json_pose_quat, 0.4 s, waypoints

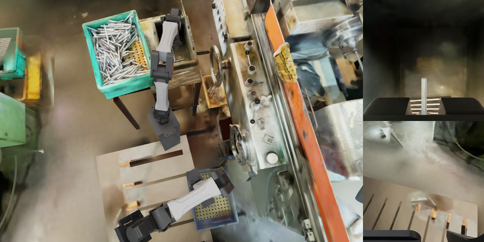R -332 -214 206, -73 -1 -68, 0 100 -1, 74. L 224 506 97, 1 19 -98, 95 -31 -5, 7. Camera -75 -144 1292, 12 22 -97, 88 -48 0
{"right": {"position": [-0.332, -0.214, 0.206], "rotation": [0.400, -0.002, -0.916, 0.005], "gripper": 0.074}, "left": {"position": [0.224, 0.506, 0.097], "rotation": [0.075, -0.806, -0.584, -0.061], "gripper": 0.007}}

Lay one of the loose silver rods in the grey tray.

{"left": {"position": [0.228, 0.517, 0.023], "rotation": [0.060, -0.803, -0.589, -0.075], "gripper": 0.000}}
